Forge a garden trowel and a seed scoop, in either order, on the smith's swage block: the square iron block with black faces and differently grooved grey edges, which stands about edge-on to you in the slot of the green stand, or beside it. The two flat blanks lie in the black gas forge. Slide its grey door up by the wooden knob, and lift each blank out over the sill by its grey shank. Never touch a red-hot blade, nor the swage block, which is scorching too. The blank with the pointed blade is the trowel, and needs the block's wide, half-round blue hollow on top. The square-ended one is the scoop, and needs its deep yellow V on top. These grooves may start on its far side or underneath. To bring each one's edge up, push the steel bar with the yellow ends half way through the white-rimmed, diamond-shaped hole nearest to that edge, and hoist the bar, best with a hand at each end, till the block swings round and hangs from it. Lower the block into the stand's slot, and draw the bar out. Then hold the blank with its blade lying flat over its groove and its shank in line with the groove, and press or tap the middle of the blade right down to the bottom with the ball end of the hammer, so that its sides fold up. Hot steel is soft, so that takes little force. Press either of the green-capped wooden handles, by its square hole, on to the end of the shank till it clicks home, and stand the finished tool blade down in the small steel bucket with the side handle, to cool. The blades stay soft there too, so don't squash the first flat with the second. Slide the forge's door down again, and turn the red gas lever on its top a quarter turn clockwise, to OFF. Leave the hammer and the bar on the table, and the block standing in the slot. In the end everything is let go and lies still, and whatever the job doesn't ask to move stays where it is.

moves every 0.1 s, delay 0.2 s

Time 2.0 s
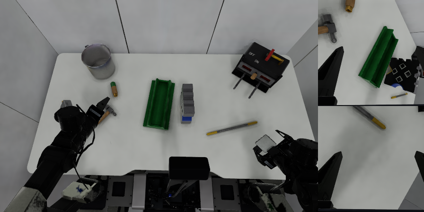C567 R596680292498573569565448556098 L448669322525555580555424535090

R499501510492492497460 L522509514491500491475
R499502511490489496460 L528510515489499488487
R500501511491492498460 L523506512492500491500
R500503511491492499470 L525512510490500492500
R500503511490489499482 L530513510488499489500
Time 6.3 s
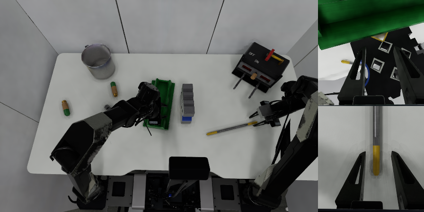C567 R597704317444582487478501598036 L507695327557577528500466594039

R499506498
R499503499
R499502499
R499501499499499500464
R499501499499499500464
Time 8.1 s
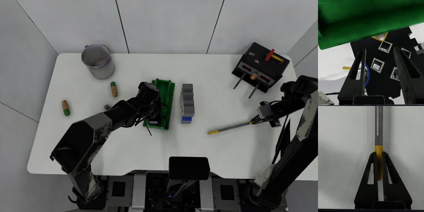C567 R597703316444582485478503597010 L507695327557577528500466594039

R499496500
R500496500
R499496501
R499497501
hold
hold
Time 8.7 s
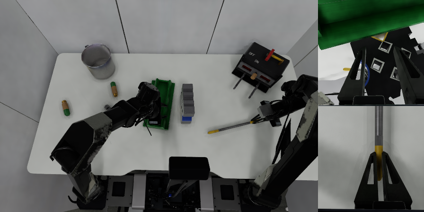C567 R597702316444582485477502597010 L507695327557577528500466594039

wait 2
R499498502502501500491
R498497504504502501491
R497494507508505502491
R495492509510508502491
R495489510513509503491
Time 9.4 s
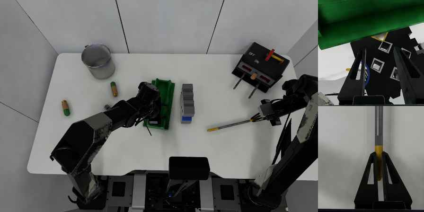C567 R596700318443582491479497598010 L507695327557577528500466594039

R494488511515510503491
R493490511513510503491
R491490510512508503491
R490494506508505502491
R489497502505503500491
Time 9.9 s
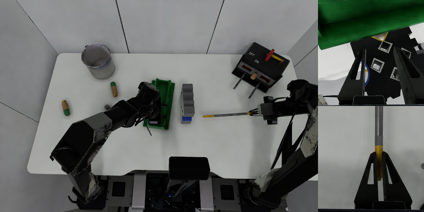C567 R593695324440578518496475597010 L507695327557577528500466594039

R491499501503501500491
R492499501503501500491
R495500501
R494500500
R493501500
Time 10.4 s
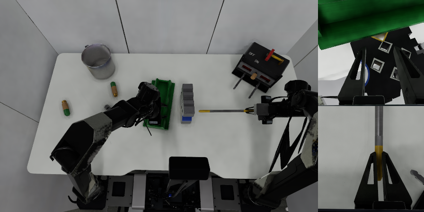C567 R589693326440576526501468595010 L507695327557577528500466594039

R493501500
R497501500
hold
hold
hold
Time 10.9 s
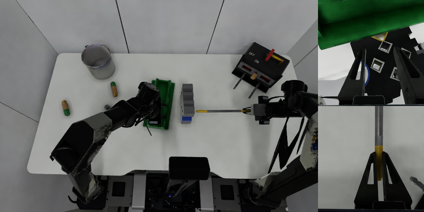C567 R586693326440576527501467595010 L507695327557577528500466594039

R498500500 L500499499
R496500500 L500497499501500499500
R493499500 L501497499
R492500500500500499491
R494500499
R494500499
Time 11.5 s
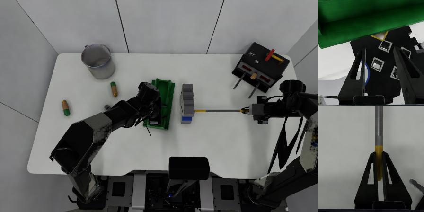C567 R585693326441576527502468595010 L507695327557577528500465594039

R494500500
R494500500
R494500500
R493500500
R494500500
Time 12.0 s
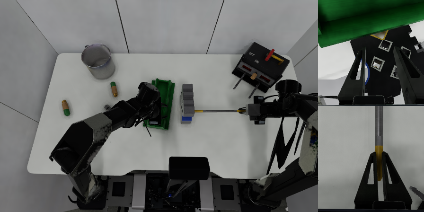C567 R582693326441576527501468595010 L507694327557577528500465594039

R495500500
R494500500
R496500500
hold
hold
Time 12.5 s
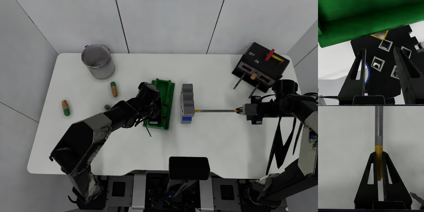C567 R579693326441576527501468595010 L507694327557577528500465594039

hold
R493500500
R487500500
R475499499
R466499499
R474499499
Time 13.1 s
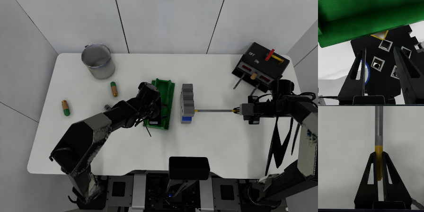C567 R576693326441576527502468595010 L507694327557577528500465594039

R473499499
R469500499
R469499499
R469499499
R466500500
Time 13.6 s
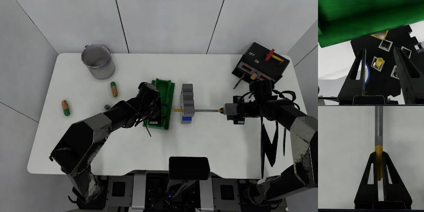C567 R561693326441576527502468595010 L507694327557577528500465594039

R474500499
R484501499
R488501500
R491501501
R496502501
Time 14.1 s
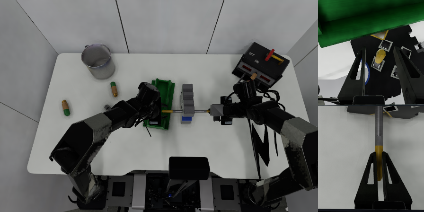C567 R550693326441576527502468595010 L507694327557577528500465594039

R499501502 L500500500500500500461
R499501502 L500500500500500500461
R499501502 L500501500500500500476
L500500501500500500491
L500500501500500500491
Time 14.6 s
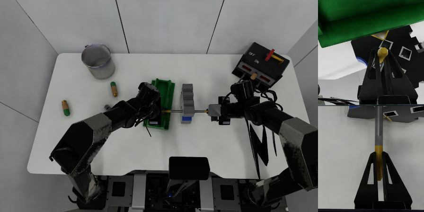C567 R549693326441576527502468595010 L507695326557577528500465594010

L500500500500500500491
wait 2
R499498500 L500498500
R500497500 L500497500
R500493501 L500493502
R500489503 L500489503
R500485505 L500484506
R500481508 L500479508
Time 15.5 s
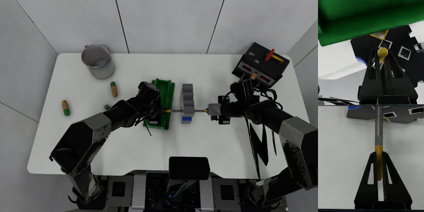C567 R549692326442577526501468595010 L507694327557578528500466594010

R500473511503501501491 L501472510502500498491
R500468512504500501491 L502467512503500497491
R500464512505500501491 L503463512504501497491
R500462512505500502491 L503460511504501497491
R500461511504500502491 L503459510504501497491
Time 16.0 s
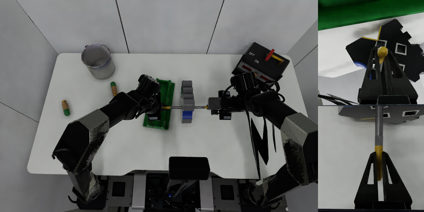C567 R548686328443579524501472596010 L507688329555580525500470595010

R500461510504500502491 L503459509504501497491
R500462509505500502491 L503460509504501497491
R500460510506500503491 L503458510506501496491
R500465511507500503491 L503463510507501495491
R500473509506500503491 L503471508506501495491
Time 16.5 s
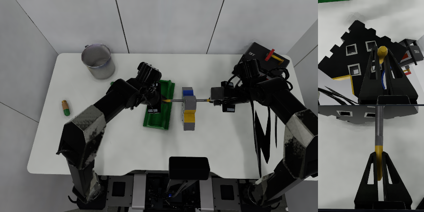C567 R548674330443580522501474597010 L506676331553581523501472596010

R497481506505501503491 L499478507505501496491
R493483504505502503491 L496480506505502496491
R484485503505503502491 L486483506504504496491
R476486504505504502491 L478483509504505496491
R468485507506504502491 L471482512505505496491
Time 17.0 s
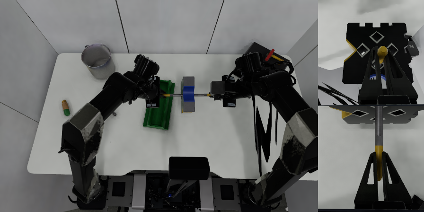C567 R547670333444579524502473596010 L505672334554581523502471596010

R465484509507504502491 L469481515506505496491
R465485509507504503491 L469481515506505496491
R469485507506503503491 L474482513505504496491
R477485505506502502491 L481482509505503496491
R483485504505502502491 L485483508505503496491
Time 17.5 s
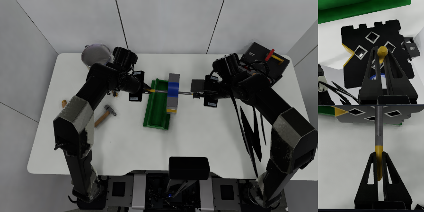C567 R532670335446579529511472596010 L490672339556580518510471595010

R485485503505502503491 L488483507505503496491
R487485505505502503491 L490483506505503496491
R489484505506501502491 L492482506506502496491
R490484504506501502491 L494482506506502496491
R493485502505501503491 L497483503505501496491
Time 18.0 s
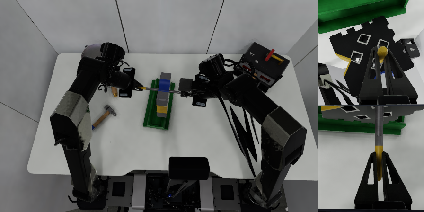C567 R524670336448579531514472595010 L483672342557580515514472595010

R494485503504501503491 L497483503505501496491
R493484503504501503491 L496483503505502496491
R492484503505501503491 L495483504505502496491
R494484503505500503491 L497482504505501496491
R497484503505500503491 L500482502505501496491
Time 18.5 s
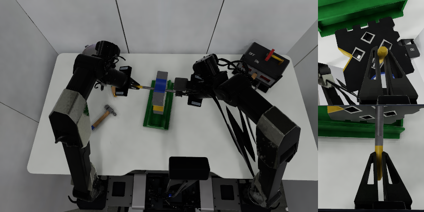C567 R521670336449580532516472595010 L479672343558580514516472595010

R499484503505500503491 L502483502506501496491
R500484502505500503491 L503483501506501496491
R500484502505500503491 L502483501506501496491
R500483502505500503491 L502482500506500496491
R500485501504500502491 L502484500505501497491
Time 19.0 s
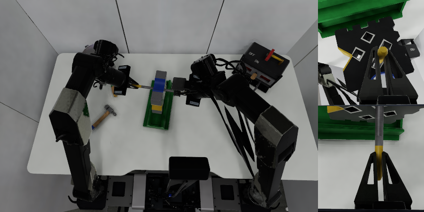C567 R520670337449579533516471594010 L479672344558580514516472595010

R500489500503500502491 L502489500503501498491
R499494500 L502495500
R499498500
R499498500
hold
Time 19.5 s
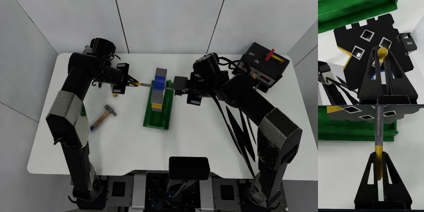C567 R520667337448577536517468593010 L479668344560578517516467593010

R499501500 L500503501
R500504500 L500506500
R500510499 L501512500501500500491
R501514499500499501491 L501517500
R501519498 L501520499
R501519498 L501521499500499500491
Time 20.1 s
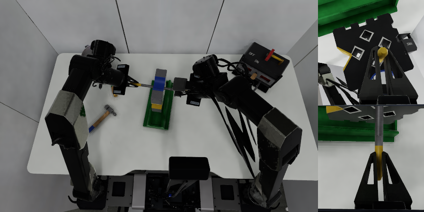C567 R520670338448577537517467593010 L479671345561577518516466593010

R501513498 L501515499
R501510498 L500512499
R501509499 L500510501
R501509499 L500510501
R501507499 L500508501
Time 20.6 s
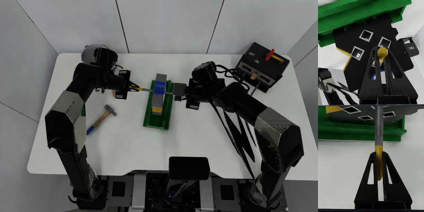C567 R520677337447577536516467593010 L479678344561577519515466593010

R501506499 L500507501
R501507499 L500508501
R501507499 L500508501
R501506499 L500507501
R501504499 L500505501
